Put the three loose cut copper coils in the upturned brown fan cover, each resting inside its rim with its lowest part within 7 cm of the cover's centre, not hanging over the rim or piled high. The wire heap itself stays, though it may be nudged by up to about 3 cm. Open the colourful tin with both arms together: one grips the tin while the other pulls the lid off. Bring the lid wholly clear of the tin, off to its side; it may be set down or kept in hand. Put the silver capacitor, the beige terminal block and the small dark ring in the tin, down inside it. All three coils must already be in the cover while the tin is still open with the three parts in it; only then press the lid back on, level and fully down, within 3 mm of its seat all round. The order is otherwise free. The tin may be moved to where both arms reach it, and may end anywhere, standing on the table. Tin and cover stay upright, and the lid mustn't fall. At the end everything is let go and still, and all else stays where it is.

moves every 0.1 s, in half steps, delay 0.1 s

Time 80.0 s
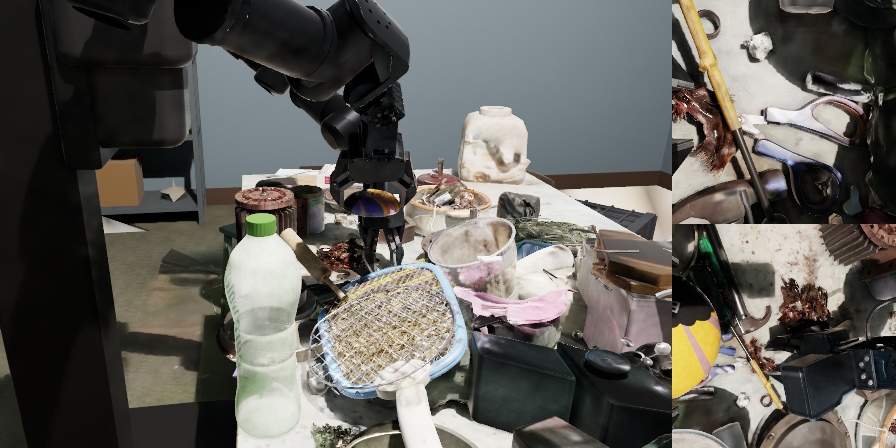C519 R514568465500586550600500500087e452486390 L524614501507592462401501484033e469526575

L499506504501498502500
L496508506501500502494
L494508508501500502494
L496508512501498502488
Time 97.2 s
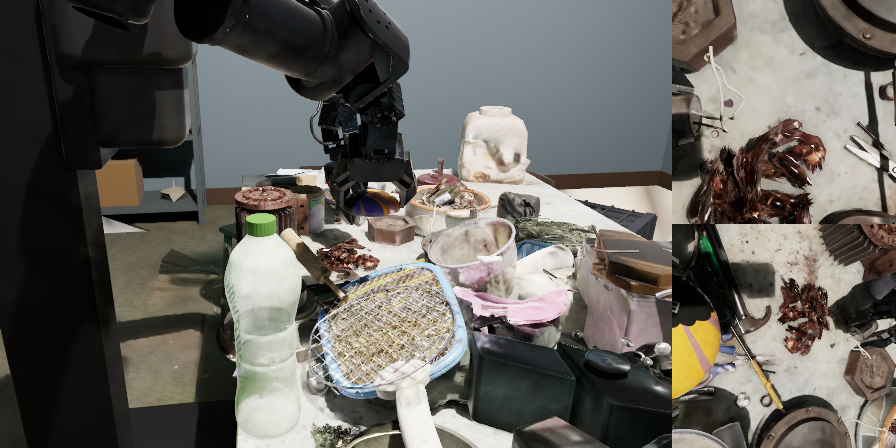C519 R514568465500586550600500500087e452486390 L511600538519598492413513453027e477501601

L502480499
L503480501
L500476500
L504468499
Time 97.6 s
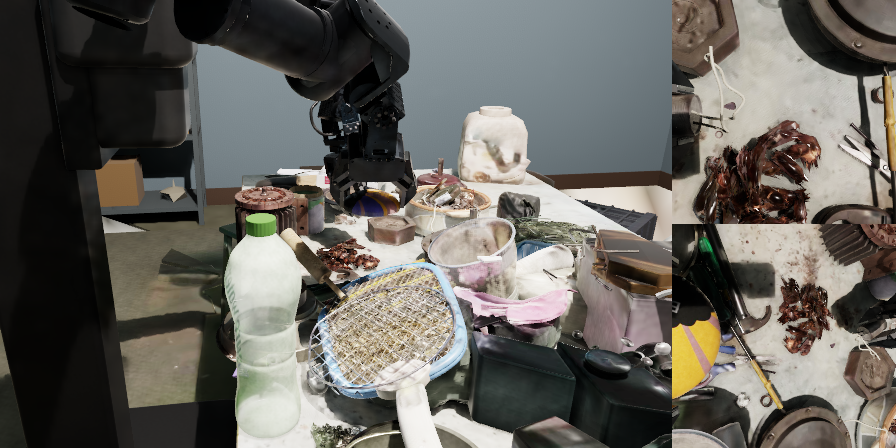C519 R514568465500586550600500500087e452486390 L511596538519598492413513453027e478498602

L503468501
L503468501
L503468501
L504480499
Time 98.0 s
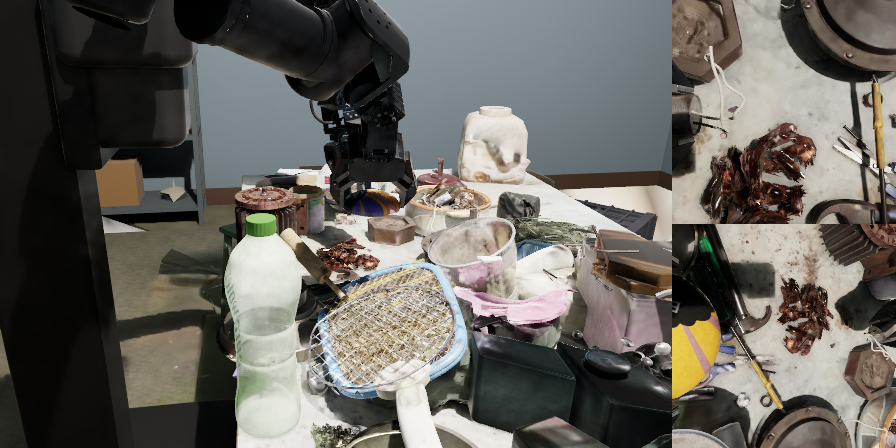C519 R514568465500586550600500500087e452486390 L511590538519598492413513453027e478495603

L504492499
hold
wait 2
L492500513502506499490e497492510
L469502549507518502490e492470531
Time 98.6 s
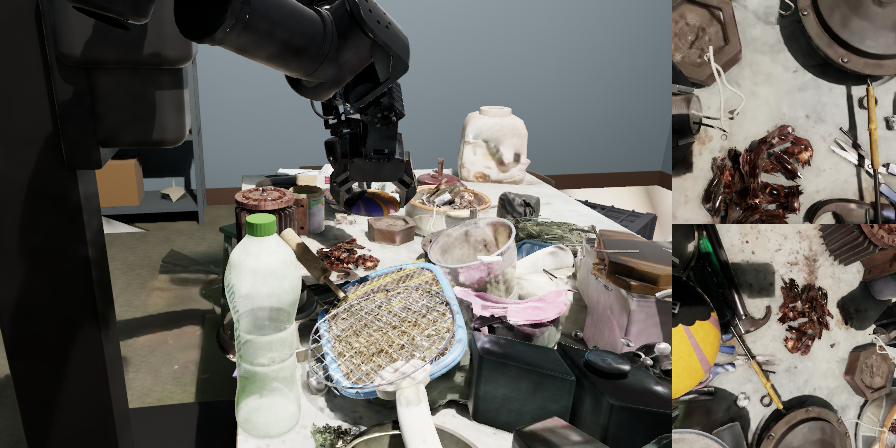C519 R514568465500586550600500500087e452486390 L511588538520598492412514454027e478493604

L434506596514532510490e482446555
L403504626517540517490e470430570
L381496631516538522490e460426574
L383490612512530523490e461436563
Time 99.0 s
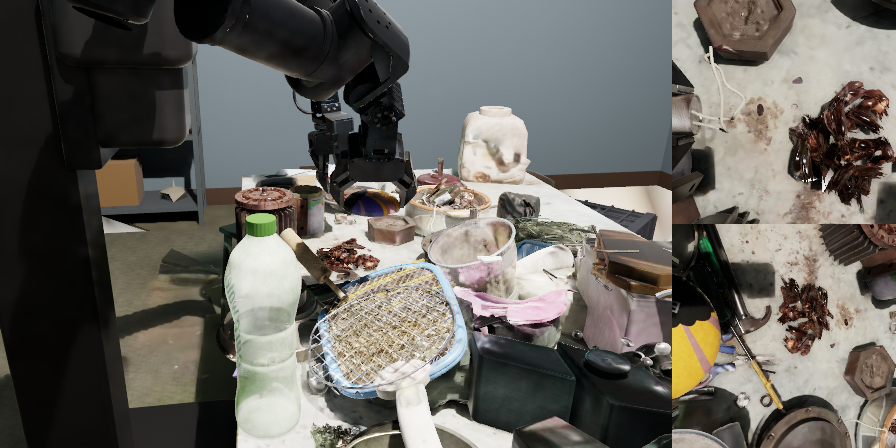C519 R514568465500586550600500500087e452486390 L496588557510599496403508477027e474484614

L417490570506518517490e470458540
L464494530502506506490e487482517
L492498507
hold
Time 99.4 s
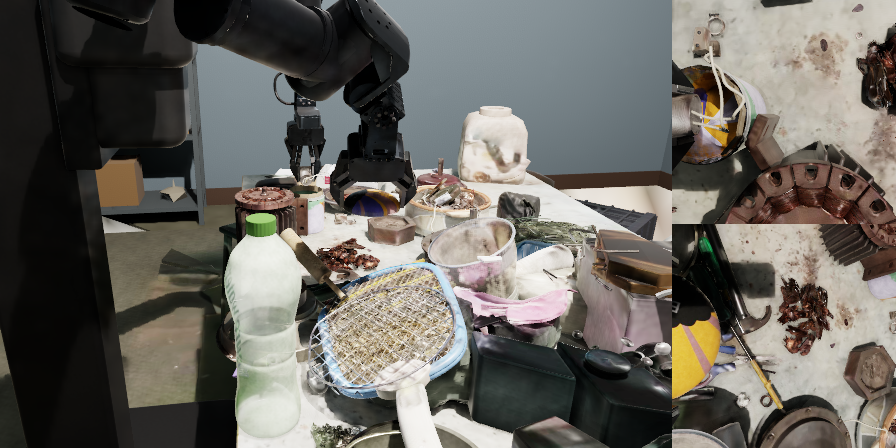C519 R514568465500586550600500500087e452486390 L483587569500600500401500488027e469476621

hold
hold
L498514501
L498526501
L498532501
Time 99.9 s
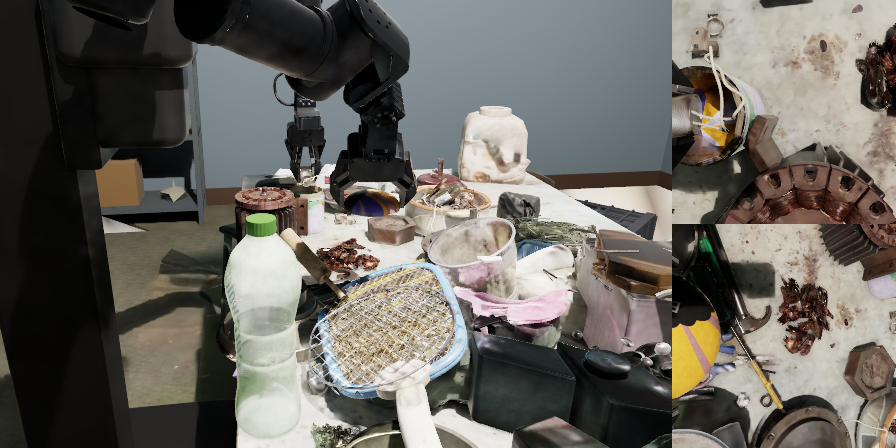C519 R514568465500586550600500500087e452486390 L483588569501600500401501488027e469477621

L497532499
L497532499
L496524499
L496524501
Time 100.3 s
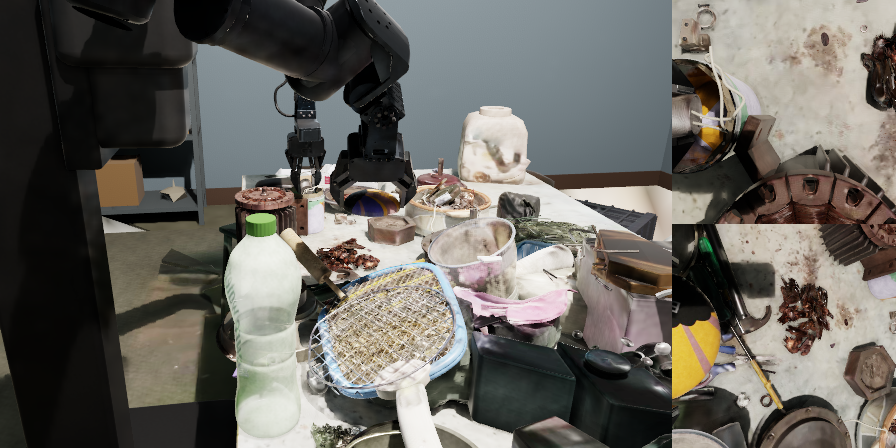C519 R514568465500586550600500500087e452486390 L483594569501600500401500487027e470481620

L499528503
L497532503
L497532503
L497532503
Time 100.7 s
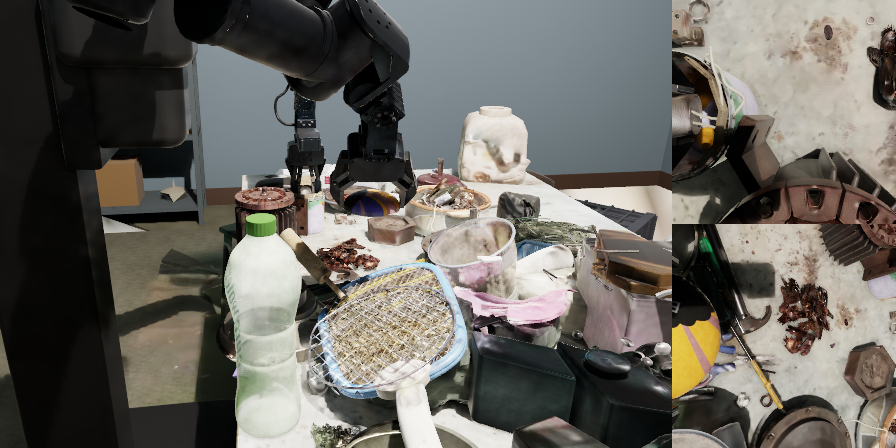C519 R514568465500586550600500500087e452486390 L483599569501600500401501488027e470484619

L495532504
L494532502
L496526501
L496514501501500502514
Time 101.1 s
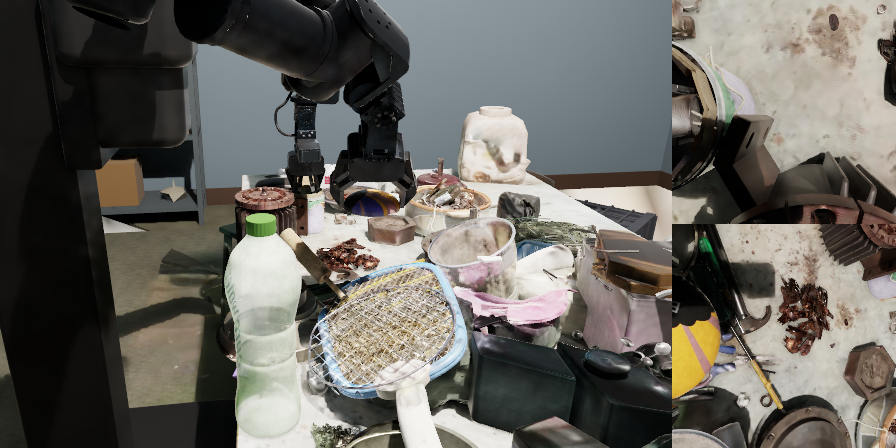C519 R514568465500586550600500500087e452486390 L483605570501600500401501487027e471487618

L498504501501500502505
hold
hold
hold
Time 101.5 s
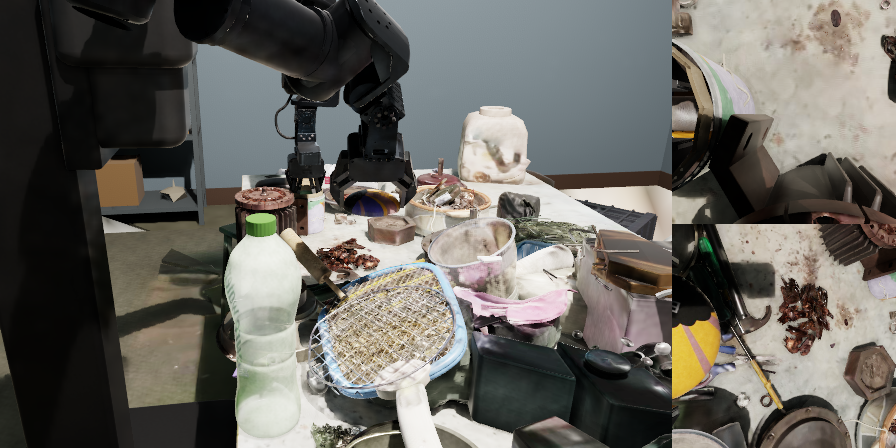C519 R514568465500586550600500500087e452486390 L483606570500600500401500487033e471488618

hold
L499488498
L499476498
L502470495
L503468497
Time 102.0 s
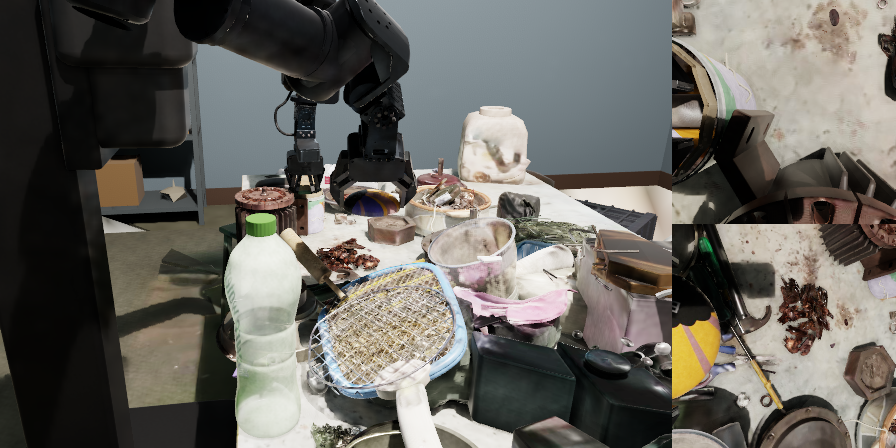C519 R514568465500586550600500500087e452486390 L482603569499600500401499488032e471487618

L503468497
L506468498
L506468498
L506472498
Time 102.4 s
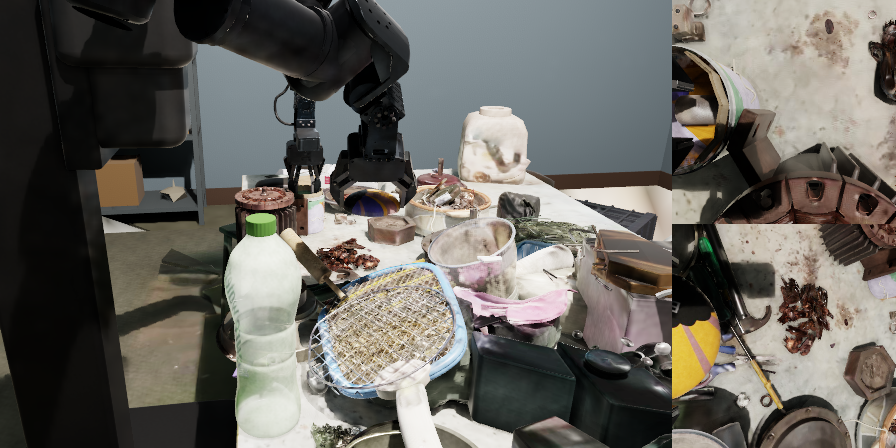C519 R514568465500586550600500500087e452486390 L482597569499600500401499488032e470483619

L506472498499500498507
L504470499499500498507
L502468499499500498505
L502468499
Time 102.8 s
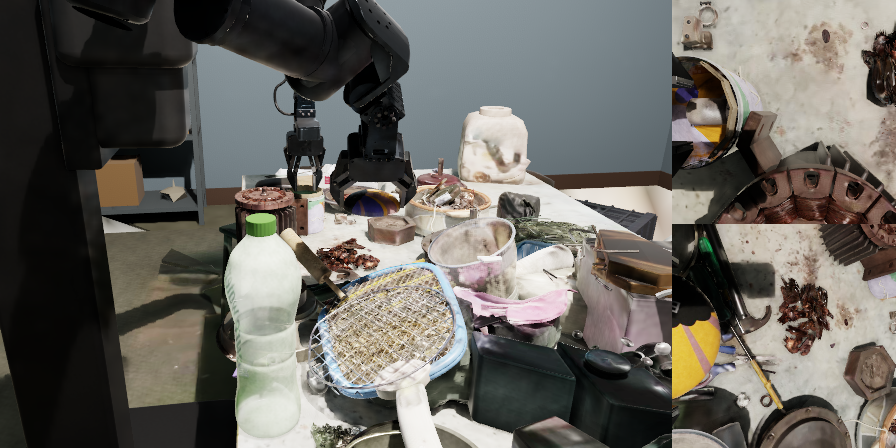C519 R514568465500586550600500500087e452486390 L482592569500600500401500488038e470479620

L504476499
L504488501
L503496501
hold
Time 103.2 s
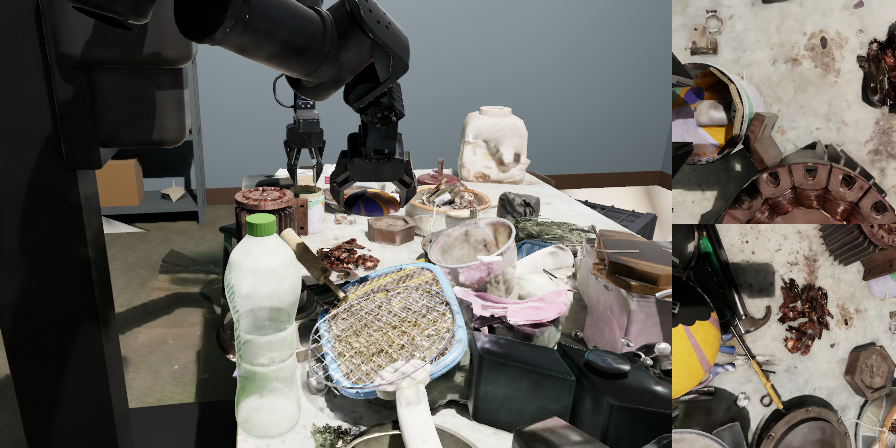C519 R514568465500586550600500500087e452486390 L482588569500600500401500488038e469477621

hold
L506498498e500500500
L514500491497502497500e500500500
L529502481491504493500e500502500
L539506471488504489500e499506503
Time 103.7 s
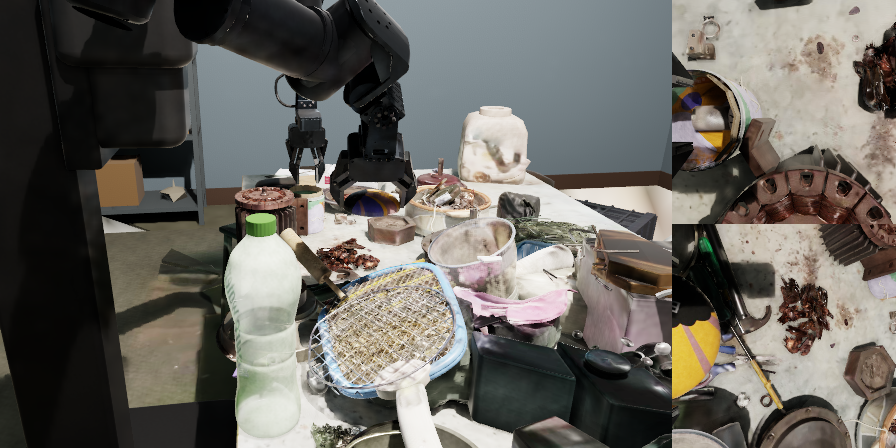C519 R514568465500586550600500500087e452486390 L485588567502600498401502489038e469477621

L550506467485506488500e499510503
L557502458480508486500e497510503
L566498453479510482500e498512505
L567496451479514482500e497514503
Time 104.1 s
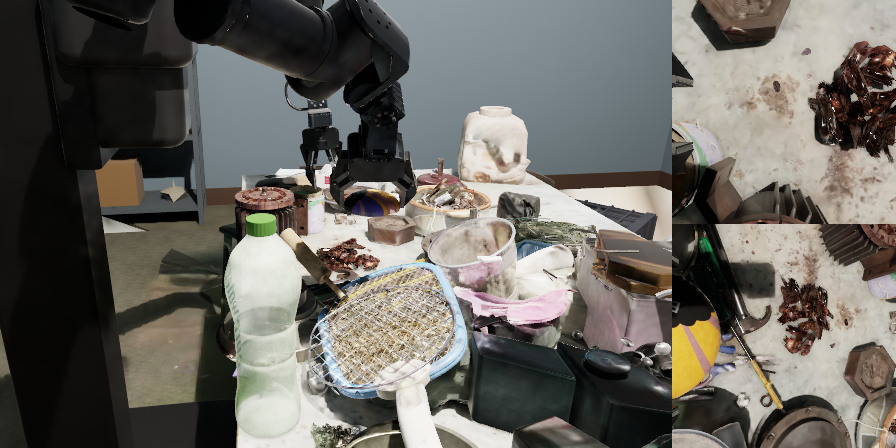C519 R514568465500586550600500500087e452486390 L496589559512598485401511494038e469479621

L568490446478520480500e497516503
L566486447478524480500e496516506
L558482449480528480500e496516506
L552482454482532479500e494518506
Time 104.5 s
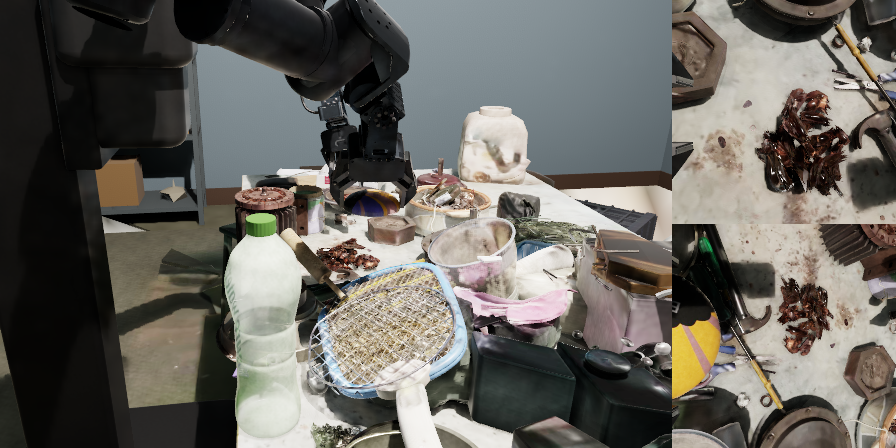C519 R514568465500586550600500500087e452486390 L510586548522592467404526508038e468481622

L538482459486536479500e494518506
L527486467491538482500e493518505
L514490474496542482500e493518505
L503498484500546483500e494520506
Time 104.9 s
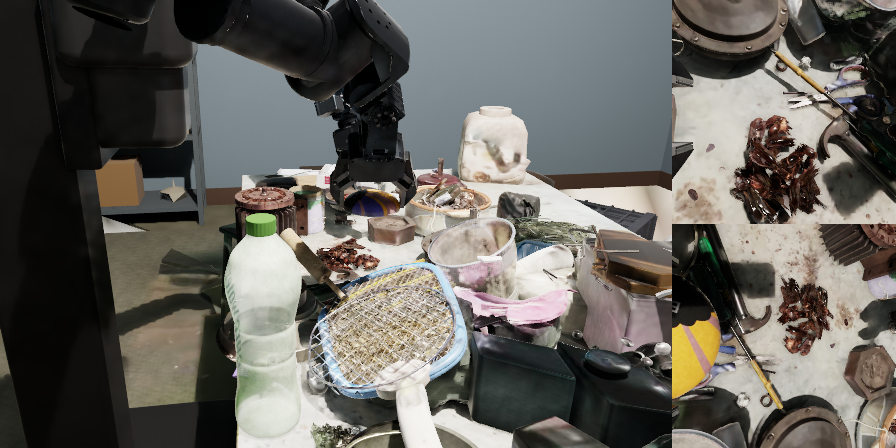C519 R514568465500586550600500500087e452486390 L518582539524585453415541532038e467485623

L492508496505548485500e492520507
L485518512512548485500e491518505
L480526526517548488500e491518505
L474534539522546490500e491516505
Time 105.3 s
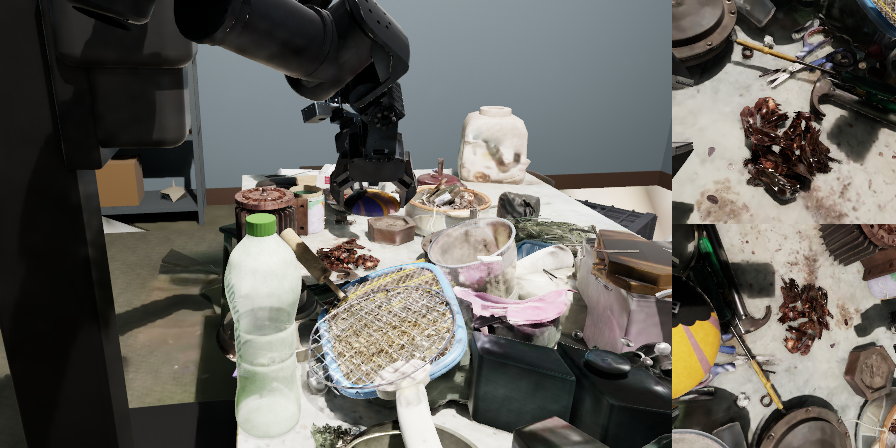C519 R514568465500586550600500500087e452486390 L515584540515586451438547563038e466488624

L474540552524544491500e491516505
L471544561527542492500e491516505
L476546570530540494500e491514505
L478544576530538496500e493514505
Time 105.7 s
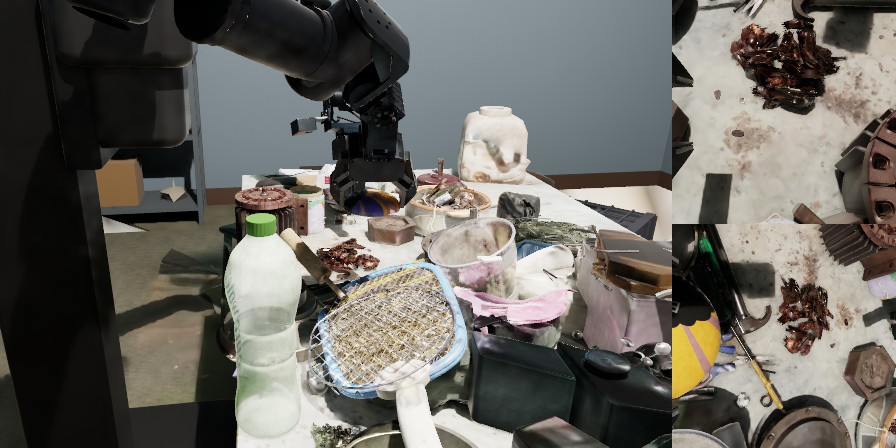C519 R514568465500586550600500500087e452486390 L509593551507594466467535588038e464491625

L483540578530532496500e493512505
L487536577530528496500e493510505
L489530572527524497500e493510505
L491524565523520498500e493508505
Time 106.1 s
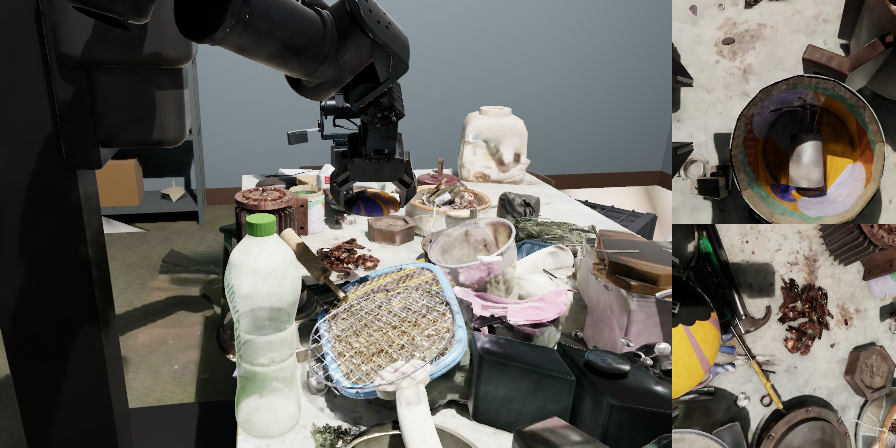C519 R514568465500586550600500500087e452486390 L506601567505599486491514599038e463494626

L493518553518516498500e495506504
L496512537515512499500e496504501
L498508524509506501500e498504501
L499504509e498502501
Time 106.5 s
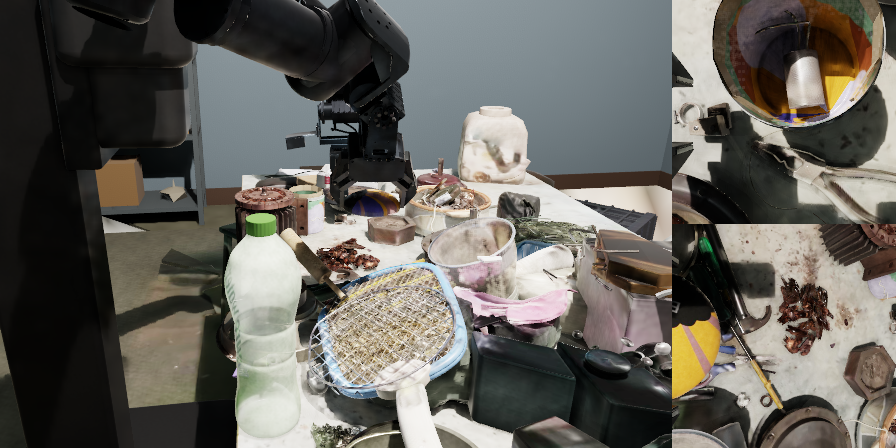C519 R514568465500586550600500500087e452486390 L505604577505600499502501600038e462495626

hold
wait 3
L501506496507498502500
L502512495516496503500
L505518490518496502500
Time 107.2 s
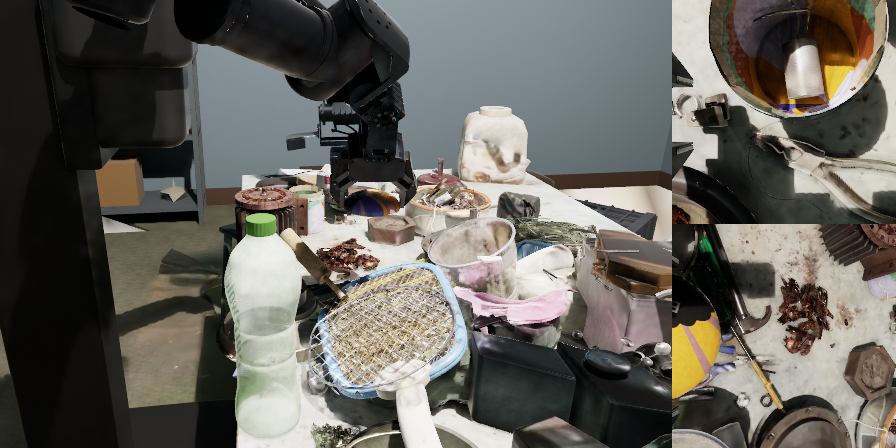C519 R514568465500586550600500500087e452486390 L505605578504600504501496600038e463496625

L501520491520496503500
L499524496511496502500
L499530498
L498532507
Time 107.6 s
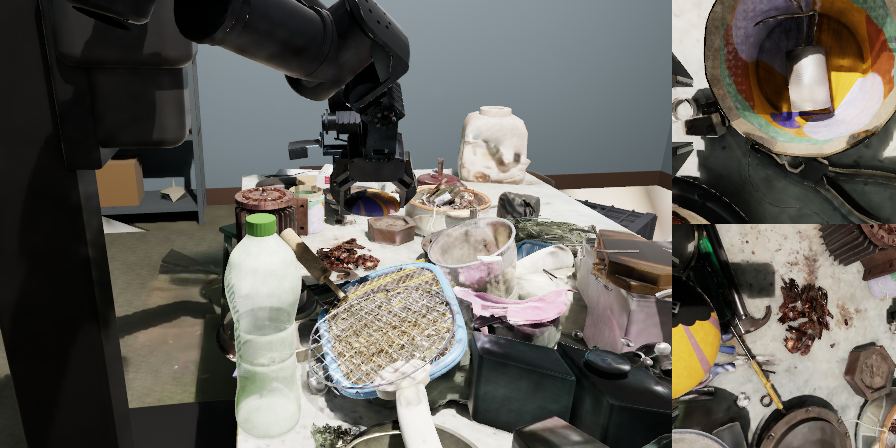C519 R514568465500586550600500500087e452486390 L506609577503599514499486599038e467499619

L497532503
L497524503
L497518503
L501514502
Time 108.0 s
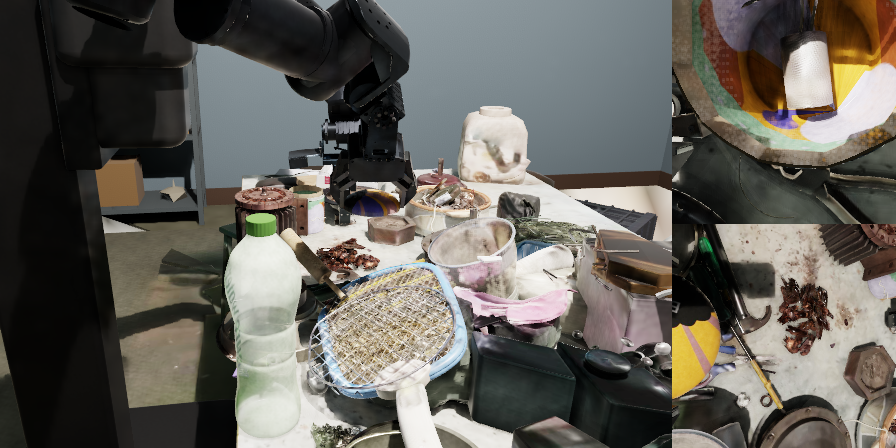C519 R514568465500586550600500500087e452486390 L506614578503599514498486599038e467501618

L500510500500500500492
L498504501500500500492
L498502501500500500484
L500502500500500500484
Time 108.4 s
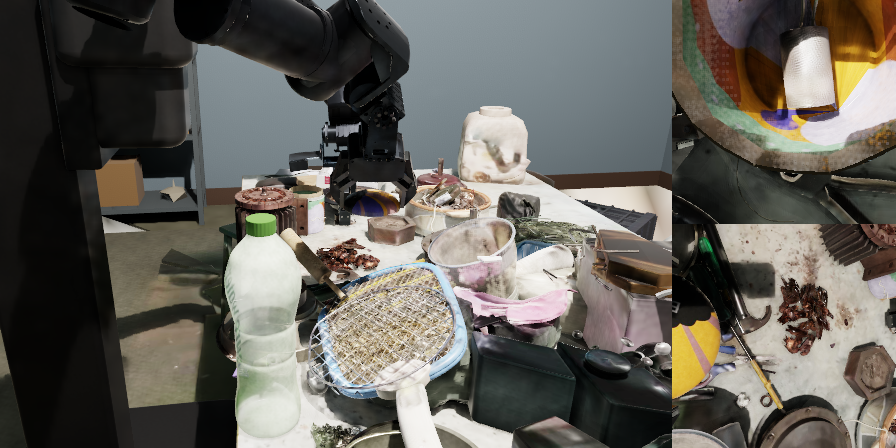C519 R514568465500586550600500500087e452486390 L506615578503599514498486599031e468502617

L500502500500500500484
L498502501500500500492
L498502501500500500492
L498490501500500500492
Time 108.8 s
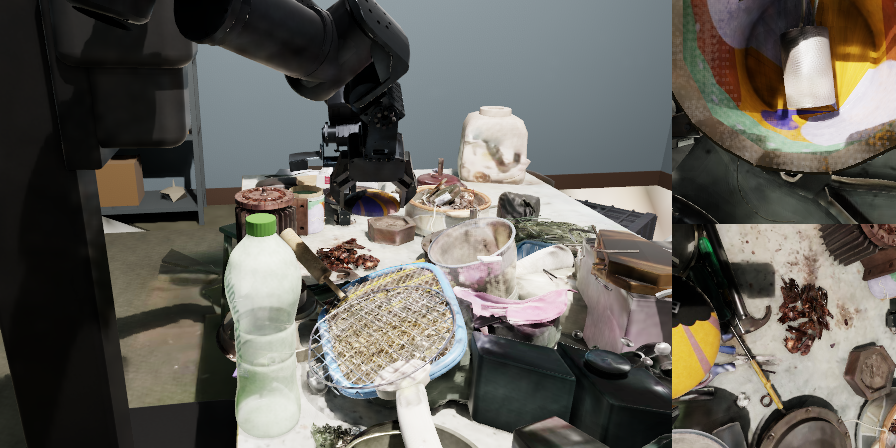C519 R514568465500586550600500500087e452486390 L506615578503599514498486599029e467502617

L498478501
L503470501
L504468501
L504468499
